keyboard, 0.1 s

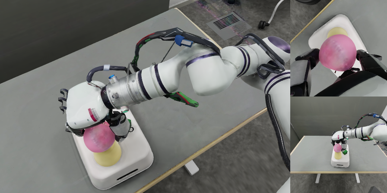R -106 532 226, 0 100 0, -99 0 12, 69, tips 33 24 151, 34 119 157, 9 71 89, -3 72 83, -28 76 80. Camera 751, 0 85 53, 100 0 0

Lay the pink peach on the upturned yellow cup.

> z4
